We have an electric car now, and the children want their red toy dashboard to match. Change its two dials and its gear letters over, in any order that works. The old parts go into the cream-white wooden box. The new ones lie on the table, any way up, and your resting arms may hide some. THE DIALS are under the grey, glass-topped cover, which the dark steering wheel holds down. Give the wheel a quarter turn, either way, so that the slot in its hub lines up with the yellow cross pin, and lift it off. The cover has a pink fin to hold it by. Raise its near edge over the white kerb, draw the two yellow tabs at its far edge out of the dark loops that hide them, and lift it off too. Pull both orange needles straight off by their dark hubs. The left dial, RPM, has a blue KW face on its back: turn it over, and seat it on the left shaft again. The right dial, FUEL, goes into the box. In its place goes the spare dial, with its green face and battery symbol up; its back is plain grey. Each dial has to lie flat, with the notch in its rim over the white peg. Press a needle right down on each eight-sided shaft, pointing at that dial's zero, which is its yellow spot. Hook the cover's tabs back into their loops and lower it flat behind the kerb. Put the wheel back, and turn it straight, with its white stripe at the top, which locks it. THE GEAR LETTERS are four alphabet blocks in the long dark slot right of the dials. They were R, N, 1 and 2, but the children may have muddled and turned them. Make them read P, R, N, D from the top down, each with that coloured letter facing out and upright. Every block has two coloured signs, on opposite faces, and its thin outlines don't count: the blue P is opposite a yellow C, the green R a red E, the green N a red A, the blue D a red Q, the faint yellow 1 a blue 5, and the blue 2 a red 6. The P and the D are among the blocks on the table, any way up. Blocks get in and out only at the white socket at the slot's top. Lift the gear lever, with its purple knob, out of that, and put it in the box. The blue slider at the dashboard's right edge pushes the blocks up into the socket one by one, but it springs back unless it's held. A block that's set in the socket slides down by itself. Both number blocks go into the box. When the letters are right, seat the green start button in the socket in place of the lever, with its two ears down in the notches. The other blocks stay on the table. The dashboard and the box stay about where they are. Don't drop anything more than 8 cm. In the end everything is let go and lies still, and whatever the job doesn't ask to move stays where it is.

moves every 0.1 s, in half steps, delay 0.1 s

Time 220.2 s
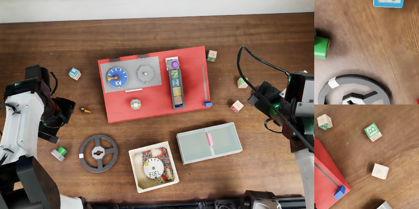C570 R579666318504580560583530454087 L430696304502600494531505595091

L429496496507504501500
L425496490507504501500
L413498482507502501500
L430498487505504502500
L433500484505504502505
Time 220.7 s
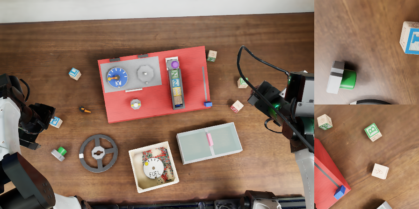C570 R579666318504580560583530454087 L416697299503600494528505596091

L426500478505504502505
L414500468505500502500
L433498478505502502500
L436498474508504503500
L433500467506504504500
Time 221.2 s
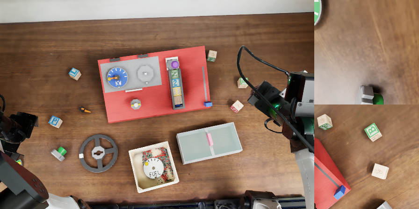C570 R579666318504580560583530454087 L404699293504600494526504596096

L423504454506502504500
L441506466
L450506467503504503500
L456508466
L454510462
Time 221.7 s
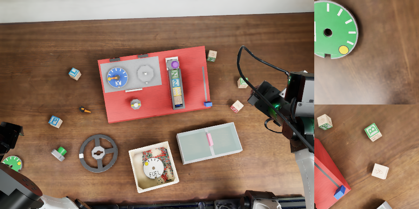C570 R579666318504580560583530454087 L393701285503600497524502597096

L460510465
L472508475
L480512482502504499500
L483516485
L485518484
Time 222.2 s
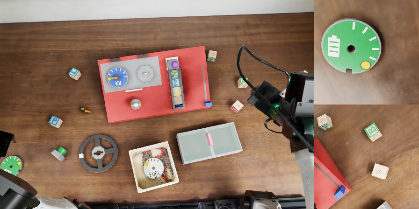C570 R579666318504580560583530454087 L387702280503600497525502597096

L491520482
L492522481
L494522481
L495522483501498497500
L497518486
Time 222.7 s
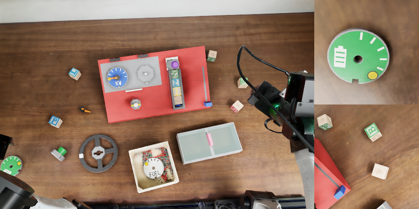C570 R579666318504580560583530454087 L385705279502600498525502597096

L497512488
L498510490
L498508490
L499508492
L499508492
L501508493
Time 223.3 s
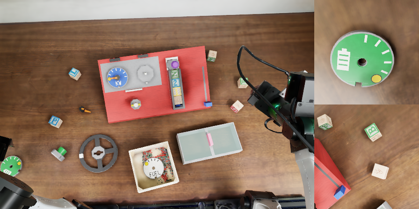C570 R579666318504580560583530454087 L385706278502600498524501597096

L503504497
hold
hold
hold
L497512497501512502500
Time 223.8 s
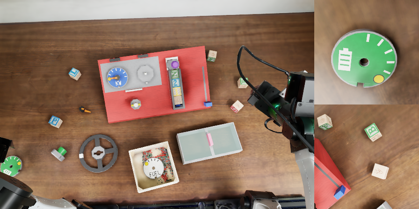C570 R579666318504580560583530454087 L385707277503600498525501597096

L493526492502524504500
L494534490501530502500
L498534490500532500500
L500532494500524500500
L501528497500514500500
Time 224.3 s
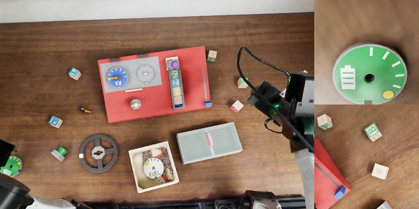C570 R579666318504580560583530454087 L384712276501600500537500593096

L502520499499508498500
L502516499
L500514500
L500516500
L502514499
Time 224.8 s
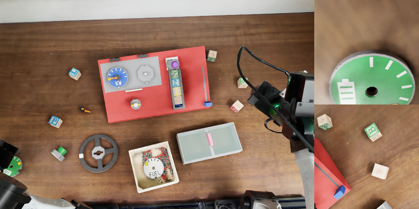C570 R579666318504580560583530454087 L383716276501600500541500591096

L502514499
L503514501
L502510499
L502506499
hold
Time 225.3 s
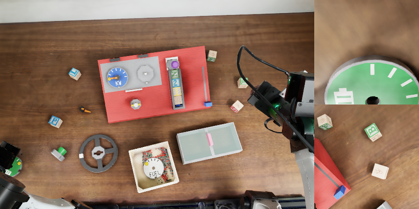C570 R579666318504580560583530454087 L384719276502600500542500591096

hold
hold
L501500502500500500460
L500500500500500500460
L500500500500500500460
L501500502500500500460
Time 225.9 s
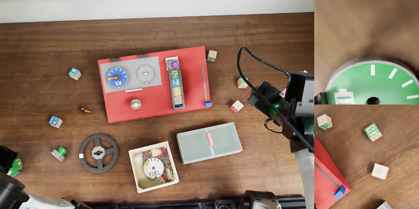C570 R579666318504580560583530454087 L384719276502600500542500591068

L501500502500500500460
L500500500500500500460
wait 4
L502474516499504503490
L506448530500506504490
L507438555499512509490
L501430582503518518490
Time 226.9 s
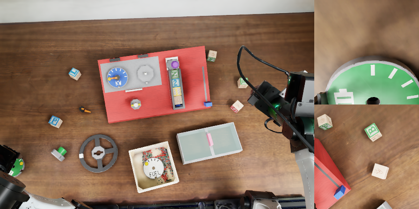C570 R579666318504580560583530454087 L387718276505600497544500590068

L498428591505518524490
L495436567506512521490
L500438563505510522490
L506438569505512522490
L514434583505516524490
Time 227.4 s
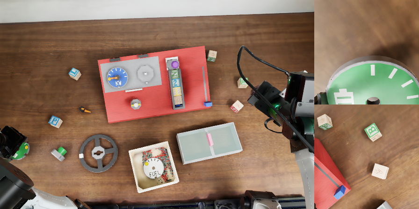C570 R579666318504580560583530454087 L391713290500600499555501583068

L506438567506510521490
L510438563506508521490
L518436566509510522490
L527432577509514522490
L519436562510510520490
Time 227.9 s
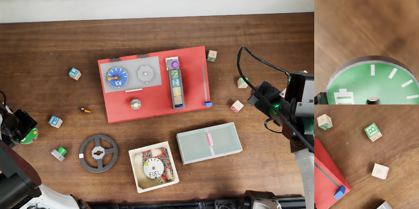C570 R579666318504580560583530454087 L398709303495600500565504576068

L518436560510508520490
L528436562511510521490
L539432575514514523490
L526438559512510519490
L526436554514508518490
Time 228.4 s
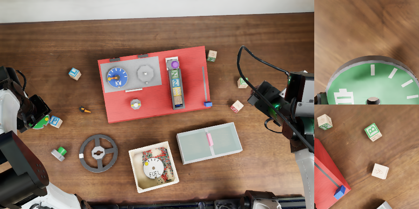C570 R579666318504580560583530454087 L407704314490599503573506568068

L535434555514508518490
L550432564516512517490
L537436554515508516490
L537436550517508515490
L544436549518508517490
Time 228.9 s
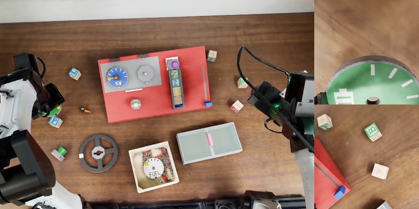C570 R579666318504580560583530454087 L417701323486599508579506561068

L559432556518512517490
L544434549517508515490
L542434545519508514490
L548436543519508514490
L565434547521512513490
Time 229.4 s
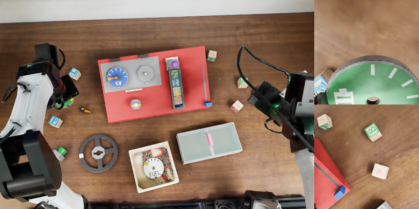C570 R579666318504580560583530454087 L429697330484598513584507553068

L550436542520508511490
L548436539519506510490
L554436538520506511490
L570434540522510511490
L554442532518508508490
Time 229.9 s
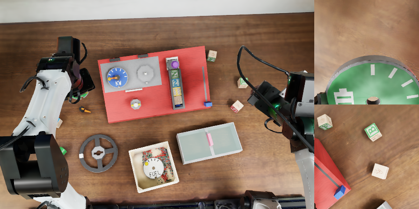C570 R579666318504580560583530454087 L442693336483596520589507545068

L553444528518506508490
L559442528518508508490
L577440529520510507490
L560446525519508505490
L557450522517506506490
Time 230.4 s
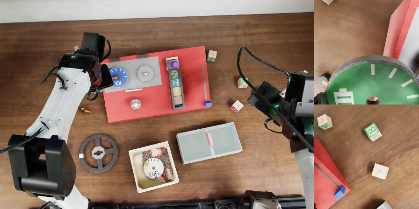C570 R579666318504580560583530454087 L457689339484595527593505536068

L561448523519506505490
L580444526522510506490
L561452523519506505490
L560456521519506503490
L567458520519506503490
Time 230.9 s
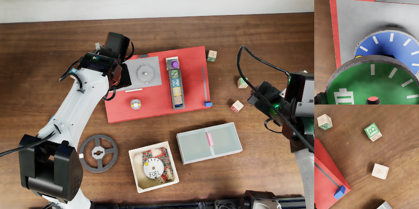C570 R579666318504580560583530454087 L470686340486593533596504527068

L582456521520510502490
L566462519518506501490
L562466516518506501490
L567468516520506501490
L573468516520506501490
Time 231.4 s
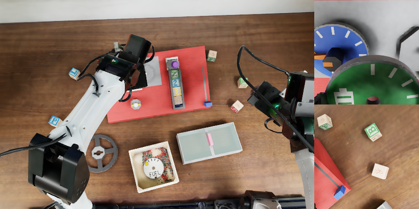C570 R579666318504580560583530454087 L484684340490591539598503519068

L567478520517506500490
L550486527517502500490
L539492527515502500490
L525486520512500502490
L514488518510498503490
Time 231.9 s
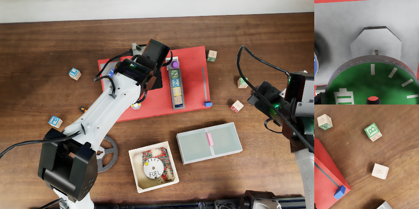C570 R579666318504580560583530454087 L495686342494589544599500513068

L506490521510496503490
L505492524512496502490
L503494523510496503490
L499496520508496503490
L496500517506496504490
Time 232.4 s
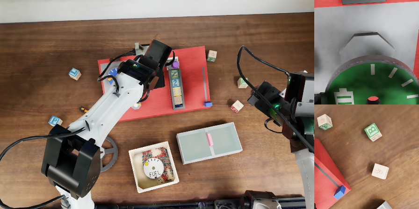C570 R579666318504580560583530454087 L497688344495589546599499513068

L497500519506498504490
L497496514506498504490
L496494512506498504490
L496490510506498504490
L495490509506498504490
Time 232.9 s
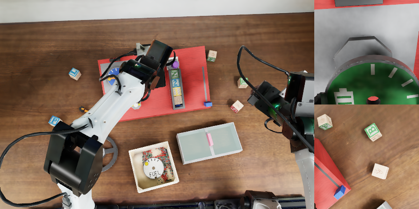C570 R579666318504580560583530454087 L498690346495588546599499513068

L492490507504498505490
L494492507504498505490
L494492507503498503490
L496492506
L498492505
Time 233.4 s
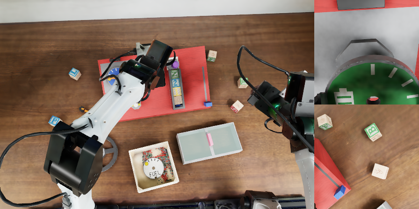C570 R579666318504580560583530454087 L497690346494588547599500513068

L498492505
L500494504
L502494504
L502494504
L502494504
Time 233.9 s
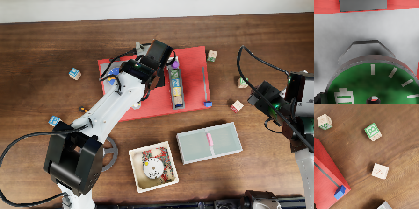C570 R579666318504580560583530454087 L497689346493588548599500513068

L501496502
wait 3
L494504502
L491508506498498501490
L490510506
L493512505
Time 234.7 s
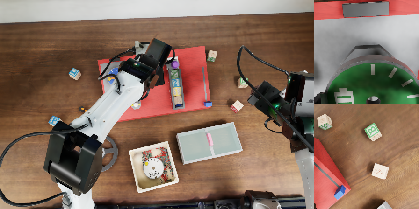C570 R579666318504580560583530454087 L496689347493588548599500514068

L497510503
L501508502
L503506501
L503504501
L503504501
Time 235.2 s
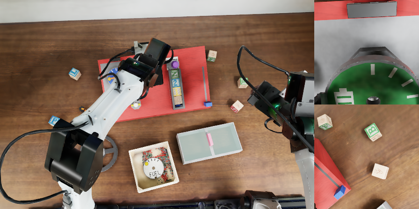C570 R579666318504580560583530454087 L495690348492588547599501515068

L503504501
hold
L501504497
L501504497
L499504498
L501504497
L501504497
L499504498
L499504498
L499506498
L499506498
L500510500
L499514503
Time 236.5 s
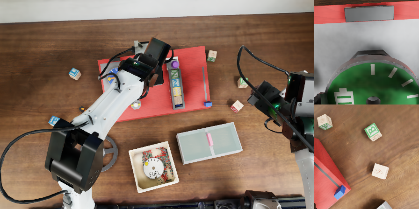C570 R579666318504580560583530454087 L496690349493587548599500514068

L497516503
L497518503
L497516503
L496516502
L496516502
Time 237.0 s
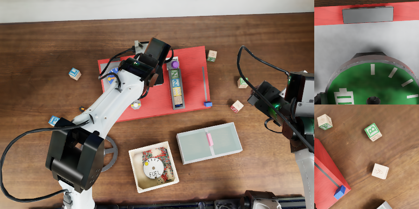C570 R579666318504580560583530454087 L496691349493587548599501514068

L496516502
L496516502
L496516502
L496516502
L496516502
L496516502
L496516502
L496516502
L496516502
L496516502
L498504494
L499494487
L501478480
L501462471500498500490
L503462475
L504460483
L503464492507498497490
L503468497507498497490
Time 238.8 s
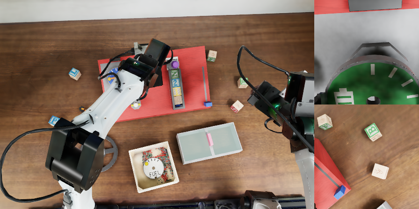C570 R579666318504580560583530454087 L495692347491589545599502514068

L505470496507498497490
L506474498507500497490
L504480500507500497490
L504482498506500498490
L503486497
L504490498
L504490498
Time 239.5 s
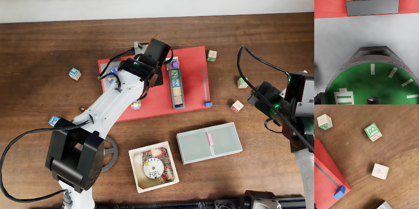C570 R579666318504580560583530454087 L495691348492588547599501515068

L502490495
L501490493
L501490493
L500490494
L502490495
L500488496
L500488496
L500488496
L500490496
L500490496
L499490498
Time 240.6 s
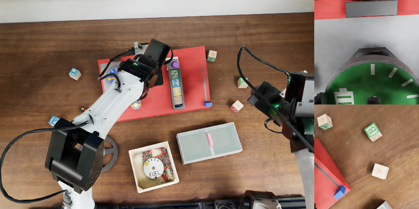C570 R579666318504580560583530454087 L495692348492588547599501515068

L500490500
L501492502
L501494502
L498496501
L498496501
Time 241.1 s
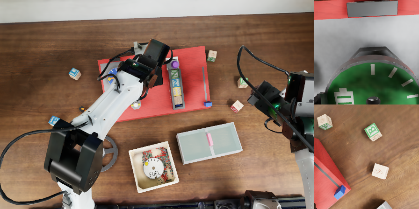C570 R579666318504580560583530454087 L495691348493588548599500515068

L499496503
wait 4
L503500503
L503502503
L503502503
L503502503
L503502503
L503502503
L503502503
L503502503
L503502503
L503502503
L503502503
L503502503
L503502503
L503502503
hold
L503502503
L505502502497500499490
L505502502
L502508499
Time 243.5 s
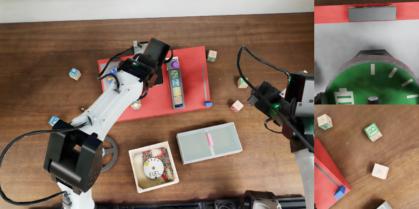C570 R579666318504580560583530454088 L495689349493587549599500515068

L500514494
L500512494
L500508494
L501504497
hold
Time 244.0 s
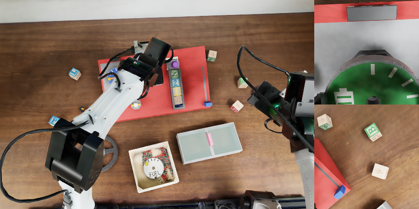C570 R579666318504580560583530454088 L495690348492588547599501515068

hold
L501502497
L501502497502502499490
L500508500
L499512503
L498518501
L496524500
L495526498
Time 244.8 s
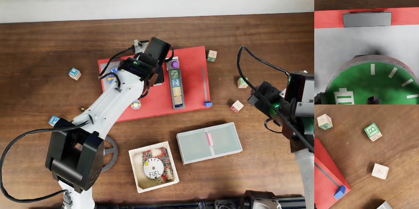C570 R579666318504580560583530454088 L496690350493587549599499515068

L494524496
L491522495495500504490
L491522495
L491522495
L491522495
L493522494
L493522494
L493520494
L493520494
L493520494
L493520494
L493520494
L495510487
L496498480
L497482471
L498468464
L499460477
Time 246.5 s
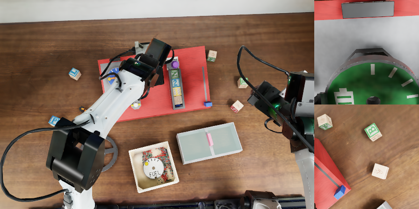C570 R579666318504580560583530454088 L496692348492588547599501515068

L502456484506500498490
L504458500511500495490
L502464504511500495490
L502462506511500495490
L501468508511500495490
